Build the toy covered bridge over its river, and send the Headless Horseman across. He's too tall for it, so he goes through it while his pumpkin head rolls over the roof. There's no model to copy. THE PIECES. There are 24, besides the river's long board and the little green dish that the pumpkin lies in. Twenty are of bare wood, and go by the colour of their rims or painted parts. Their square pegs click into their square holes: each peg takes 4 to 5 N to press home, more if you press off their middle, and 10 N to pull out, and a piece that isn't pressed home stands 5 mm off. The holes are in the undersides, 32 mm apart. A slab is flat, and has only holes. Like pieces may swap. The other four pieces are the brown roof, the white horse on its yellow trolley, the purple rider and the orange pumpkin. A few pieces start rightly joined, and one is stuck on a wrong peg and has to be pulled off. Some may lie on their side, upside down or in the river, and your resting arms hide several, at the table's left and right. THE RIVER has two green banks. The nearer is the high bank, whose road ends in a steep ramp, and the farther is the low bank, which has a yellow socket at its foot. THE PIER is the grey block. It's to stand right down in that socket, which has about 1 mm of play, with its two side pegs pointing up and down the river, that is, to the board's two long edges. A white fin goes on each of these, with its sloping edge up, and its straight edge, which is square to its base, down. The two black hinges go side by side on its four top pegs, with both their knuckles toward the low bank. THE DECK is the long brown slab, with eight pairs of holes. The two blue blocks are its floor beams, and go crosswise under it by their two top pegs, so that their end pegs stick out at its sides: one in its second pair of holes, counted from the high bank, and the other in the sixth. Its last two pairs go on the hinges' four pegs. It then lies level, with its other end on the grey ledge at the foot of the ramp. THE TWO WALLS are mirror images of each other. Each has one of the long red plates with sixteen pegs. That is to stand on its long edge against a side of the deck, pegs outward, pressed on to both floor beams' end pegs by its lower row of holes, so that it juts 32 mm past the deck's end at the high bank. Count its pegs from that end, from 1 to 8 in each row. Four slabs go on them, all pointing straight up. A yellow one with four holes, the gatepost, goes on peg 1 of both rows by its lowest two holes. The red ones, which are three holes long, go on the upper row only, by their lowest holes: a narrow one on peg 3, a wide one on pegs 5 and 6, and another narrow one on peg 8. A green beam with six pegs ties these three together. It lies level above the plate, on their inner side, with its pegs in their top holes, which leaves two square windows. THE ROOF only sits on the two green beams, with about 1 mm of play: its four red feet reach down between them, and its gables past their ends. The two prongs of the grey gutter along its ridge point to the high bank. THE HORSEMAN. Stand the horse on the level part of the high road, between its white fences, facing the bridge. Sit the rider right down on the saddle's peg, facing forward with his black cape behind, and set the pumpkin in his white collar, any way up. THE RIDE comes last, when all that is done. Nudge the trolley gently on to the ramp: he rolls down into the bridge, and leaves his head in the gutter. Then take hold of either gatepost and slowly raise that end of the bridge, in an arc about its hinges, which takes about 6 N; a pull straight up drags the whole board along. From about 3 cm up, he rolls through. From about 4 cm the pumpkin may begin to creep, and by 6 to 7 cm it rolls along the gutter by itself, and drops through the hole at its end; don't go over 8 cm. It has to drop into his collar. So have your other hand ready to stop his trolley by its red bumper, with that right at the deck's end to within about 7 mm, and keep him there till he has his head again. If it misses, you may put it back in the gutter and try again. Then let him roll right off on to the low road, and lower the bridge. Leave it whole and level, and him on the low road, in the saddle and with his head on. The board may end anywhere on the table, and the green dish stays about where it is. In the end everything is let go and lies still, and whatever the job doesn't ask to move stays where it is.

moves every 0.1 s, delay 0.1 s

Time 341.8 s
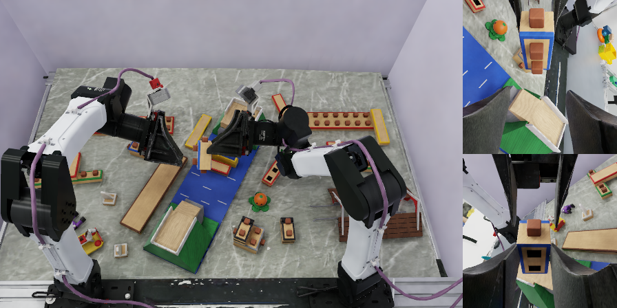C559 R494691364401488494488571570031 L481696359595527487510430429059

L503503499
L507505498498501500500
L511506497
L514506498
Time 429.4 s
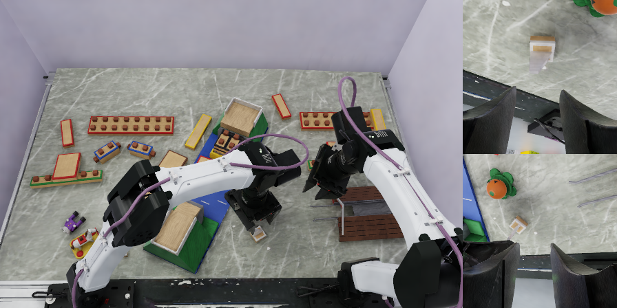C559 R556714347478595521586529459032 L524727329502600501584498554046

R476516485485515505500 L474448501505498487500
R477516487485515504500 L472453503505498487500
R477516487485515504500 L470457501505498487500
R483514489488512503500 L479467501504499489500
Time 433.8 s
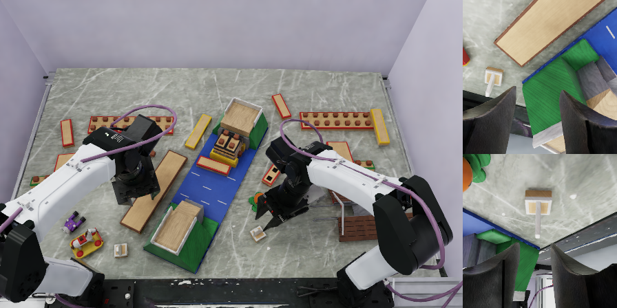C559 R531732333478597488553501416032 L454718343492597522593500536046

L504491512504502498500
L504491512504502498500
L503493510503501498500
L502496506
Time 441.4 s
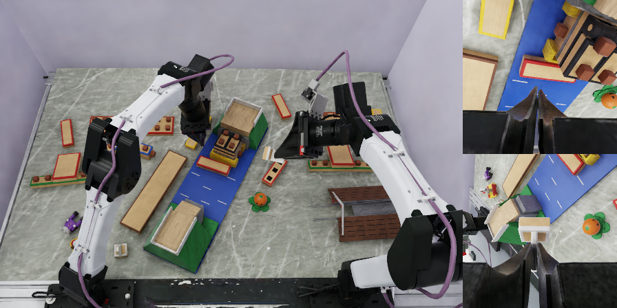C559 R535695364421555528562570536005 L489727390519597511598481495000

R503499527540487503495
R503501528541487502495
R504504529542488502495
R504507529542488501495
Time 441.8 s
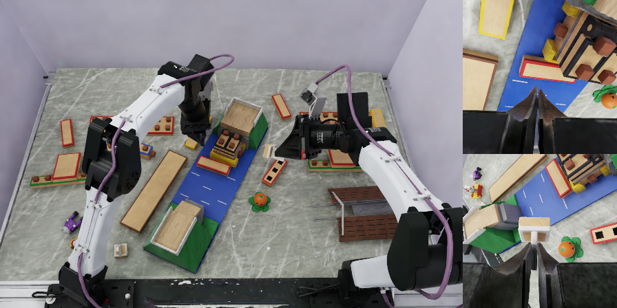C559 R535700368418547533557560557005 L489727390519597511598481495000

R504512529542489500495
R504516530542489499495
R504521528540490499495
R505523527539491499495
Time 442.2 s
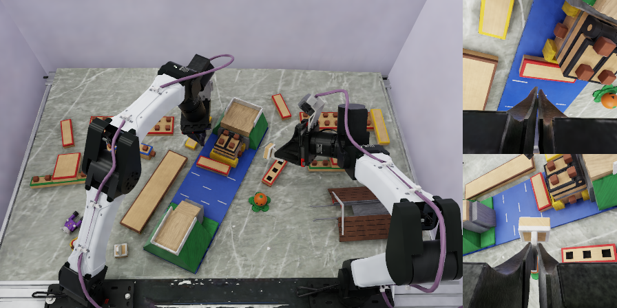C559 R537711373414536537550538578005 L489727390519597511598481495000

R504522526537492498495
R504520525536493498495
R504519524534494498495
R505518521531495498495
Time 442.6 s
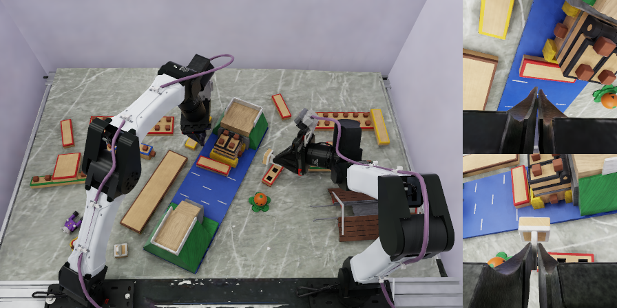C559 R537724376413529539545520587005 L489727390519597511598481495000

R504508518526496499495
R504504517523497499495
R504501515520498499495
R504506513517498499495
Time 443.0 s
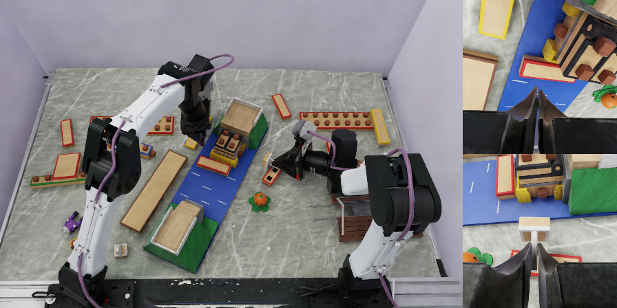C559 R537730379412525541543507590005 L489727390519597511598481495000

R504505509513499500495
R501502509511499500495
R499498508509499500495
R497497508508498500495
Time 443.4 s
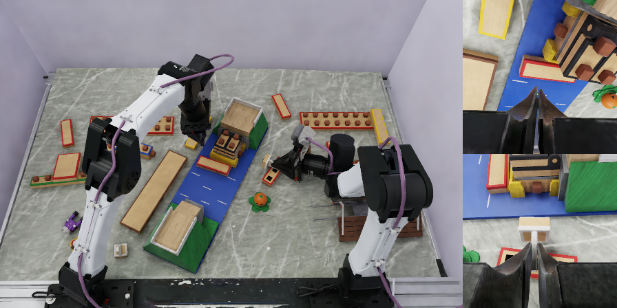C559 R538734380412524541543503590005 L489727390519597511598481495000

R495499507506498500495
R495501507505499500495
R493500507505498500495
R493498509506499500495
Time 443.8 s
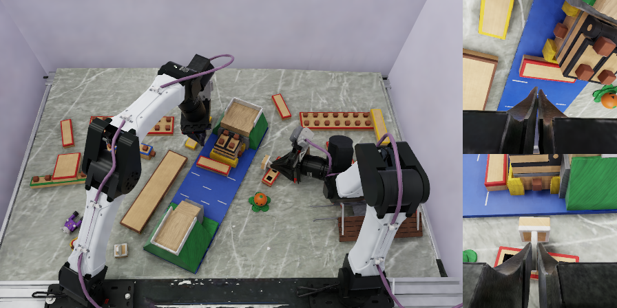C559 R537737379412524540542504591005 L489727390519597511598481495000

R495495510506499500495
R497493511507500500495
R499492512507501500495
R499492512507501500495
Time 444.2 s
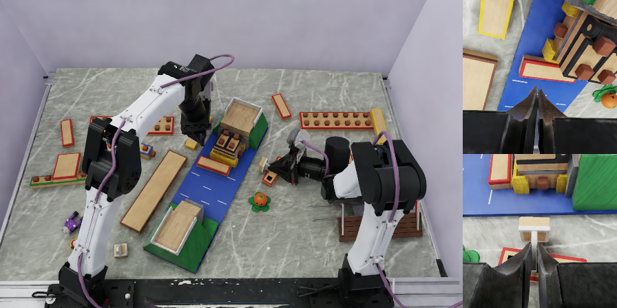C559 R535738379411524539541504591005 L489727390519597511598481495000

R499492512506501500495
R500492511506501500495
R500493510505501500495
R500495508504501500495
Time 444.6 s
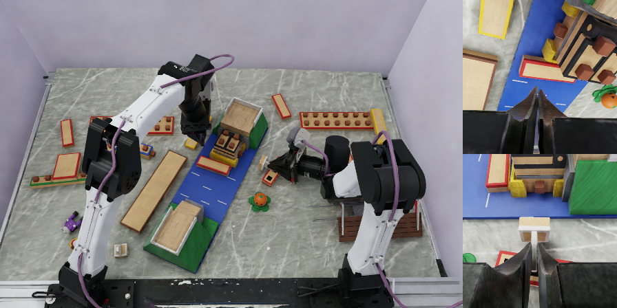C559 R535736381411523540541501591005 L489727390519597511598481495000

R500498504
hold
hold
hold
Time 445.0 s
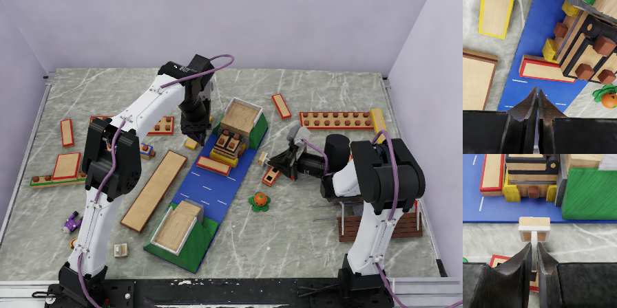C559 R535736382411522541542499591005 L489727390519597511598481495000

hold
R497500501
R494500503
R492500504
R492501505500499499495
R492501504
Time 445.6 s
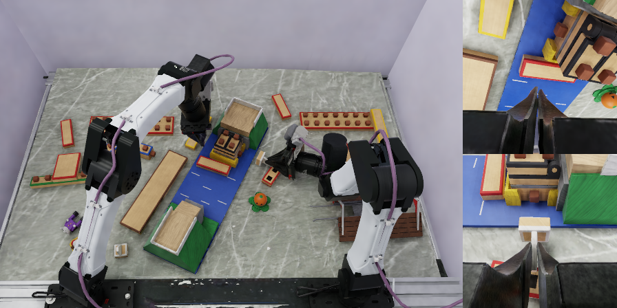C559 R533736383411522540541499591005 L489727390519597511598481495000

R493501505
R493503503498500499495
R493504503
R493503503497501499495
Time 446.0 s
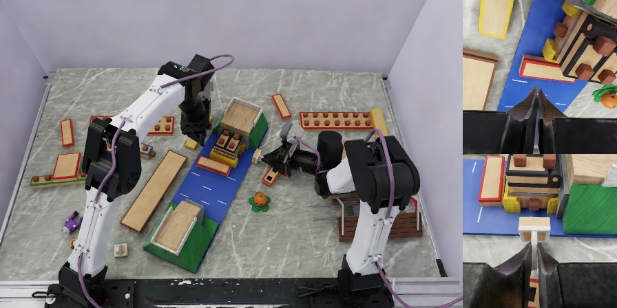C559 R530735384411522540540497592005 L489727390519597511598481495000

R493504502496500499495
R493505502496500499495
R493505502496500499495
R493506502496501498495
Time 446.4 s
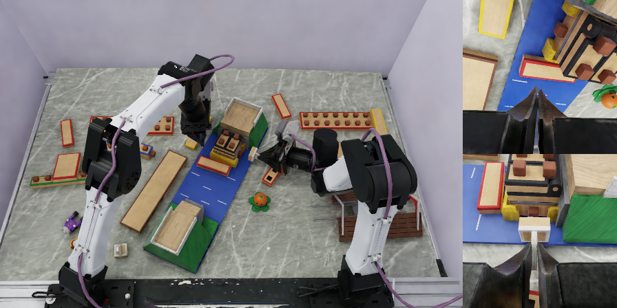C559 R528735386411522539540497592005 L489727390519597511598481495000

R493506501496500498495
R493506502496500498495
R494506503496500499495
R495509502496501499495
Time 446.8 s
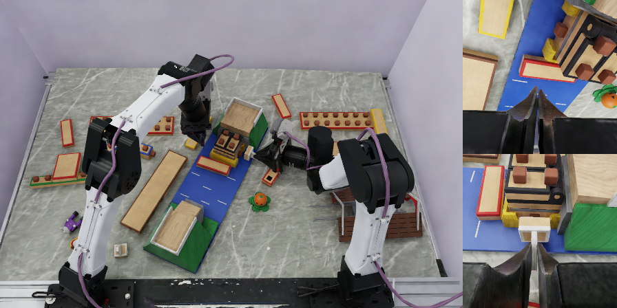C559 R525735387411523539539497592005 L489727390519597511598481495000

R496512500496501499495
R498512500497501499495
R498510501
R498507503
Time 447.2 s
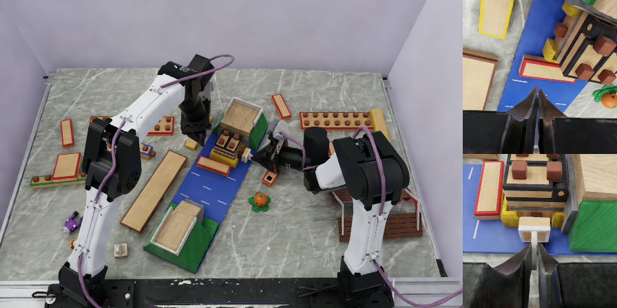C559 R524738386411526538539500592005 L489727390519597511598481495000

R498503503
R499500503
R500499502
R500499502
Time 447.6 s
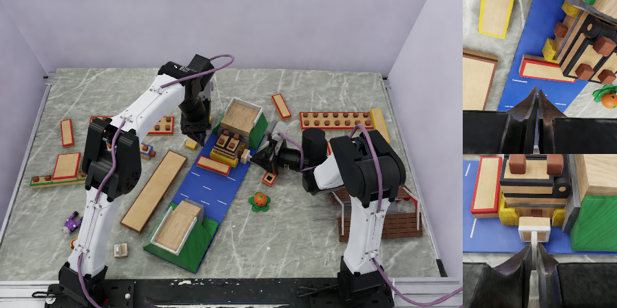C559 R523739387411525538540500592005 L489727390519597511598481495000

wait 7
R499500500
R498500501
R497500501
R497500501
R497500500
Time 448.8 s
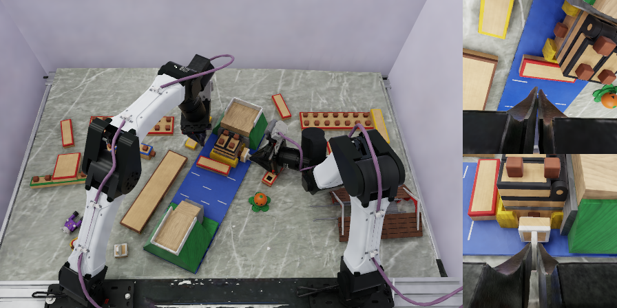C559 R523739387411525539540499592005 L489727390519597511598481495000

R498500500
R498500501
R497499501
R498499501
hold
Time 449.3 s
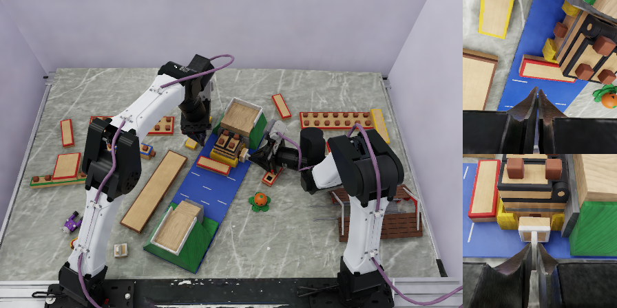C559 R522739388411525539540500592005 L489727390519597511598481495000

hold
hold
R499499500500500500514 L500504499
R500499500500500500506 L499508499
R497500501500500500505 L499510499
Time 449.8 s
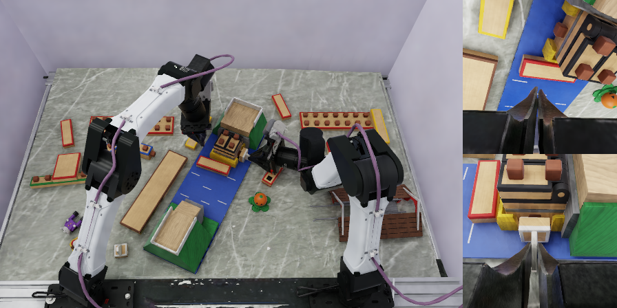C559 R522739388411525539540499592015 L489727390519597511598481495000

R494502502499499501500 L499512499
R495502501 L501523493497500501500
R497503500 L503533487494500502500
R500503498 L502530488494500502500
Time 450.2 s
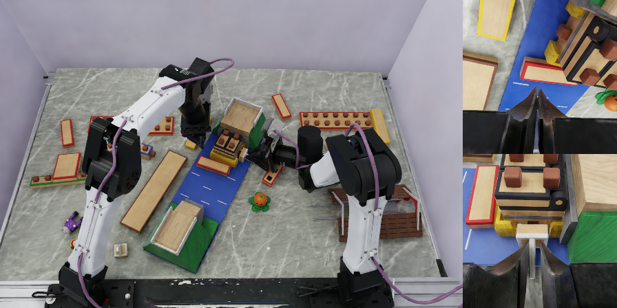C559 R520739389411525538539500592012 L488731389518598509598482495000

R491494500503498501500 L503534485492501502500
R483485501507496503500 L504538483490501502500
R478477503510494504500 L502534485491500502500
R475472503513493505500 L501527488492500502500
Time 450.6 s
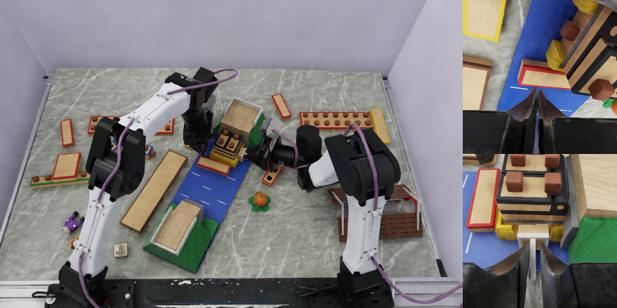C559 R519738389411524538539499592012 L490738385516599503599484494000

R477472503513493505500 L500517492495499501500
R479474502512493505500 L500510495497499500500
R483478500510494504500 L500509496
R485479500509494504500 L500509496
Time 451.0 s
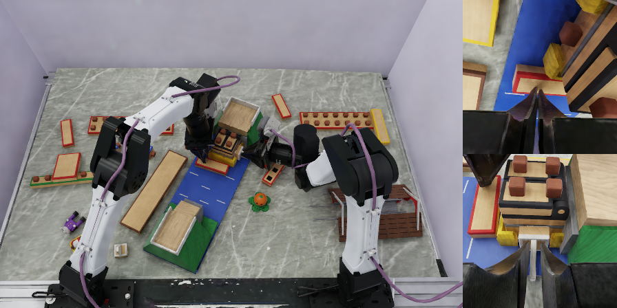C559 R517737390410522538538496592012 L490741385516599501599484495000

R485479500509494504500 L499509496
R485479500509494504500 L499508496
R492487499505496502500 L499507497
R498496499502498501500 L499506497
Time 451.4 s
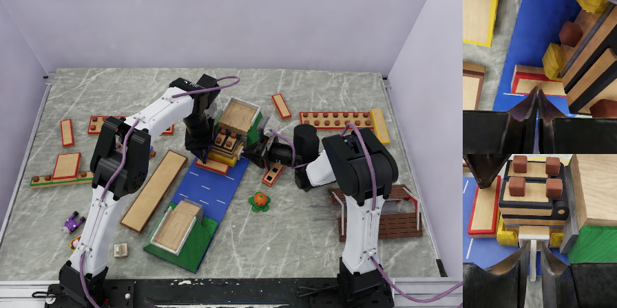C559 R517737390410522538538497592012 L490741384516599500599484495000

R504504498498500500500 L497495504502499499500
R509510497495502499500 L496486509505498498500
R509511496495502498500 L496484510505498498500
R512511494495501498500 L495477514507498498500
R515512492495501498500 L496471516509498497500
R517511491495501498500 L497467518510498497500
R517510489495501499500 L496464520511498496500
R515509489496500499500 L496462521512498496500
R512506490497500499500 L497459520511498496500
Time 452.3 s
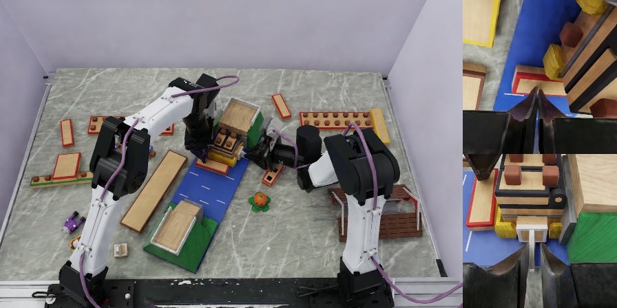C559 R520739389411523539540500592012 L490740385517599501599484495000

R509504492 L498458518511498497500
R507503492 L498459516510499497500
R507503492 L497460511508499498500
R507503492 L496462509507499498500
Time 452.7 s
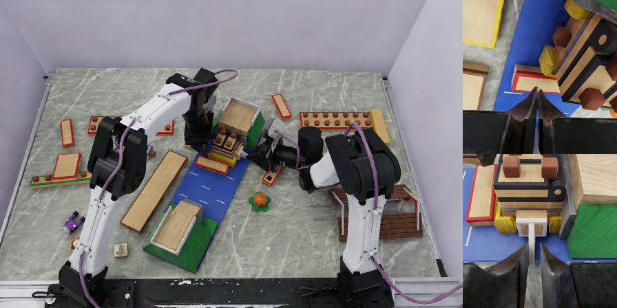C559 R520739389411523539540500592012 L490737387518598505598482495000

R507503492 L495464509507499498500
R505501494 L495467508507499499500
R502498496 L495469508506499499500
R500496498 L495469509507499499500
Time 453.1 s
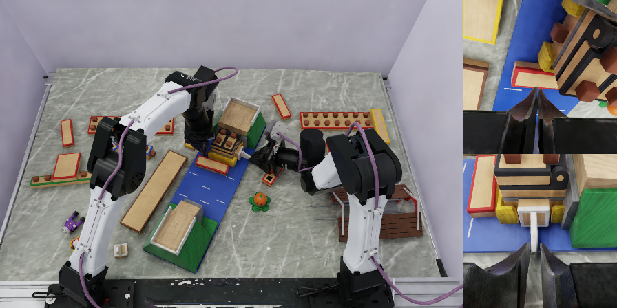C559 R522741387411525539540502592012 L490735387518598505598482495000

R499496499 L496470510507499498500
L495472509507499498500
L495474509506499499500
L496480507505499499500
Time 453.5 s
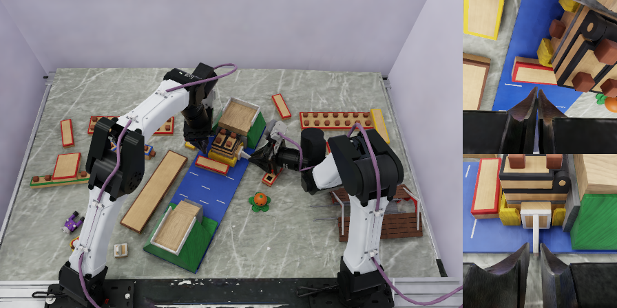C559 R522740387411525538539501592012 L490730389520598508598481495000

L498491504
L498502499
L499508497
L499509497
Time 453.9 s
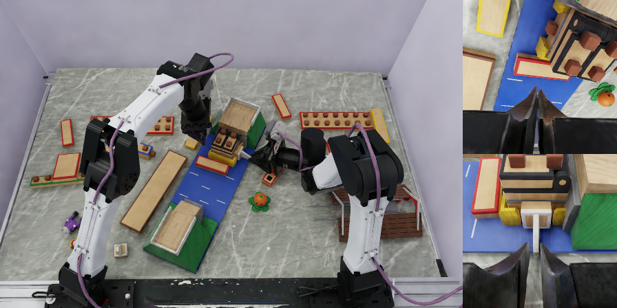C559 R522740387411525538539501592012 L489726390520597513598480495000

L500509498
L500508498
L500508498
L500508498
L500508498
L500508498
L500507499
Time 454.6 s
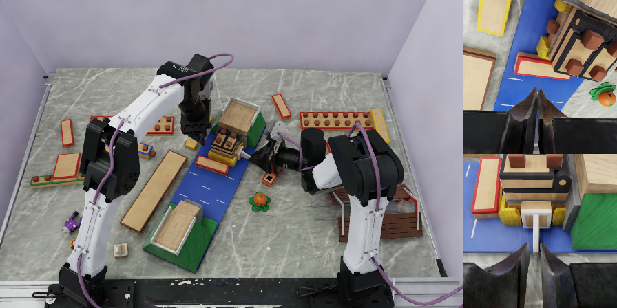C559 R522740387411525538539501592012 L489726390520597512598480495000

L500506500
L500504501
L501503501
hold
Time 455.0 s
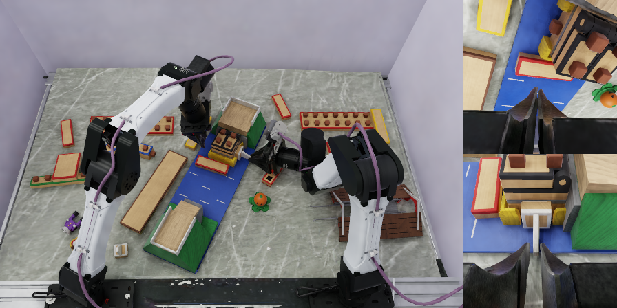C559 R522740387411525538539501592012 L489728390519598511598481496000

hold
L501498501
L500498501
R505494498 L498492499504501501500
R510487496 L496486498507502502500
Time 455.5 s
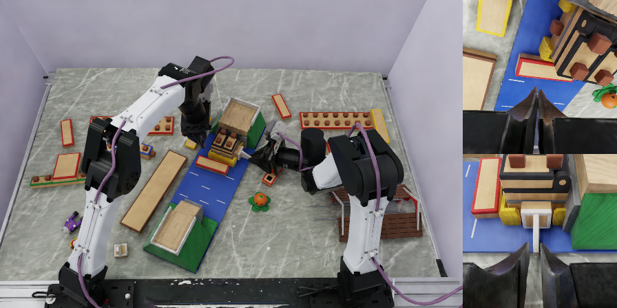C559 R522740387411525538539501592012 L489728390519598510598481496000

R515481493 L491484492511503504500
R517476492 L488477490516504505500
R512484492 L486470483520506506500
R506495492 L487468481523507507500
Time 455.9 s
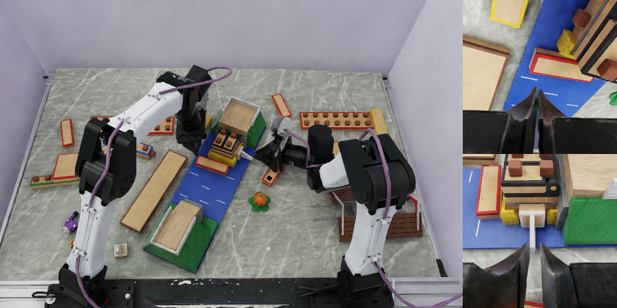C559 R526733387411523540541500591012 L484731385513598512599488495000

R502504492498498499500 L485474476523506508540
R501507493497498499500 L483480474521504508540
R501505495 L485484481518502507540
R501503496 L486485481516495505520
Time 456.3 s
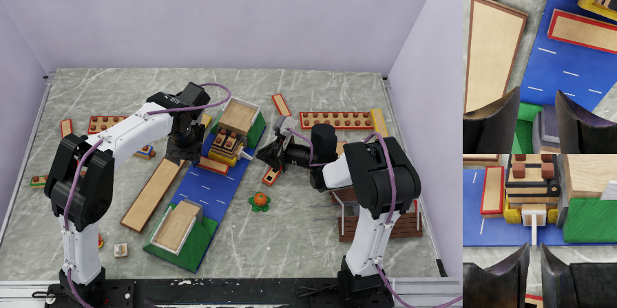C559 R527733385411525539540501592012 L477727371504597526599499487041

R501501498 L486487479515487504515
L488489482512486502507
L491489484510481499500
L494490489509476497500
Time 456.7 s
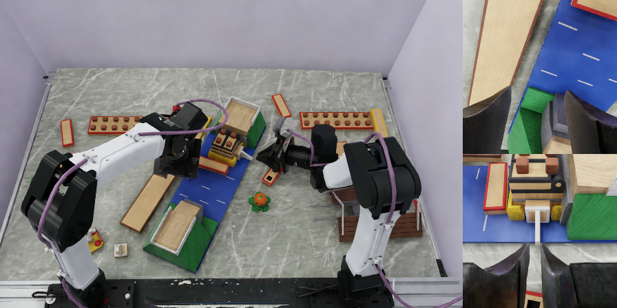C559 R527733385411525538539501592012 L473727364497594533600505496056

L494493490506472495500
L496493491505471494500
L498492497503470492500
L499492499501470492500
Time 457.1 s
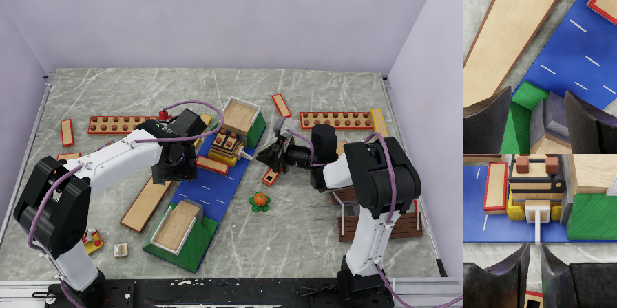C559 R527733385411525538539501592012 L473728361493594534598500520056

L502492503499470491500
L504492508497470491500
L509493514496470490500
L511496517494470490500
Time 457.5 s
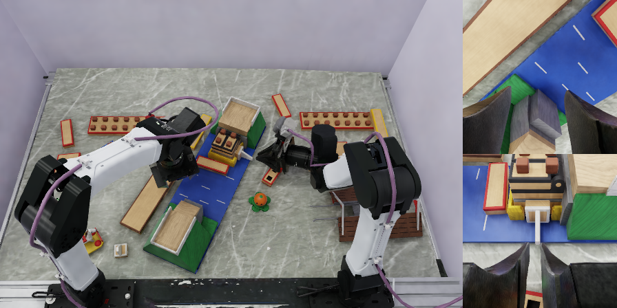C559 R527733385411525538539501592012 L474727362492595530589494545056

L511499516492471490500
L512499517491471490500
L513500518490471490500
L513500518489471490500
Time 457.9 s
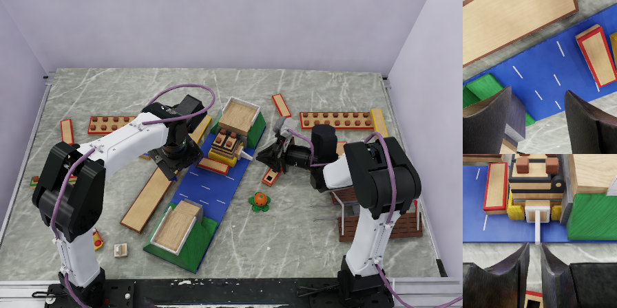C559 R527733385411525538539501592012 L478728369493597522573490567056

L514502518488472491500
L514502517488472492500
L514503517488473493500
L512502515490476494500
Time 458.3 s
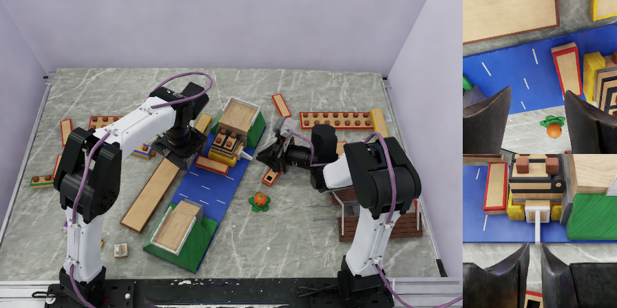C559 R527733385411525538539501592012 L483731377497599512554492584056

L510502512491480495500
L506503508493485497500
L503504504494490498500
L501504502495493499500
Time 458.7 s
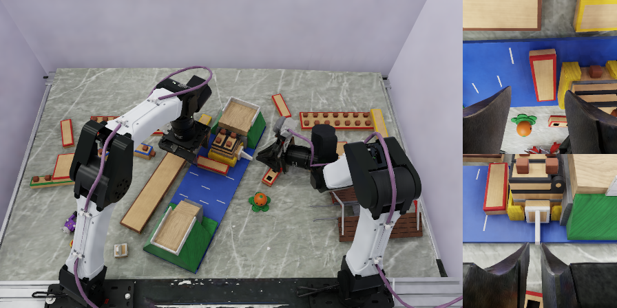C559 R527733385411525538539501592012 L486734382500600506540494591056

L500504502496495499500
L500503503497495499500
L501502503498496499500
L501502504498496499500
